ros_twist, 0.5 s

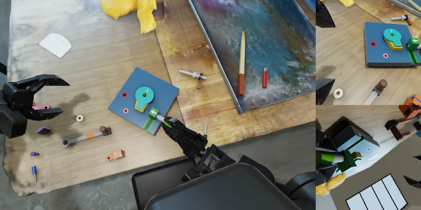R 300 -30 67, 84 53 -14, 36 -35 87, 26. L 447 282 172, 23 -57 -79, -60 56 -58, 93. Camera 170 38 709, 31 -8 -95, -25 -97 0

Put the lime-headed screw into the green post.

right_twist: {linear: {x: 0.006, y: 0.007, z: 0.000}, angular: {x: 0.00, y: 0.00, z: 0.00}}
right_gripper: {position: 0.000}
left_twist: {linear: {x: 0.000, y: 0.000, z: 0.000}, angular: {x: 0.00, y: 0.00, z: 0.00}}
left_gripper: {position: 0.093}
